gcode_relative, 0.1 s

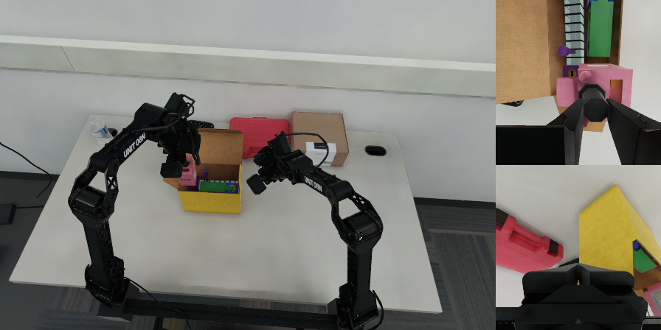R 419 -59 241, 38 43 -82, -75 67 0, 0. L 393 205 325, 14 -13 -98, -99 -6 -13, 18. Camera -138 -41 1136, 55 3 -84, 9 -100 2

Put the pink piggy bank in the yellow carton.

T2 G91 G1 X0.3 Y-0.1 Z-4.5 A0.0 B0.0 C0.0 S0.0
